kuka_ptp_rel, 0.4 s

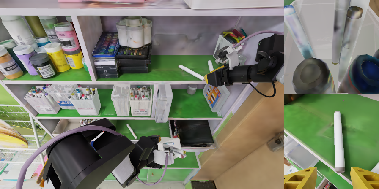R joints -17 107 99 -38 -44 -36, 497 -269 307, 68 53 -51, 62 -79 0, 40. L joints -43 130 43 54 6 53, 332 -81 -1, 55 -63 -54, -76 -12 -64, 76. Camera 61 3 605, 73 1 -68, 1 -100 0

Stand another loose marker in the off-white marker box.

R: PTP_REL {A1 1.90, A2 3.44, A3 -1.34, A4 7.13, A5 2.10, A6 2.56}
R: GRIP(39.3)
L: GRIP(34.1)
